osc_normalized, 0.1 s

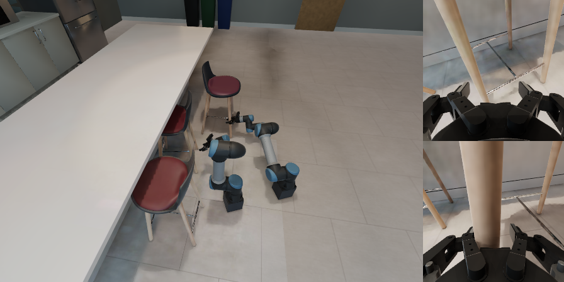R 890 31 228, 45 82 -35, 85 -51 -9, 55. L 464 425 328, 39 69 -60, 78 -60 -18, 85. Camera -834 661 1746, 68 -17 -71, -25 -97 0

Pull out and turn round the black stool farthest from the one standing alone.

[0.000, 0.000, 0.000, 0.000, 0.000, 0.000, -0.36, 0.000, 0.000, 0.000, 0.000, 0.000, 0.000, -1.00]
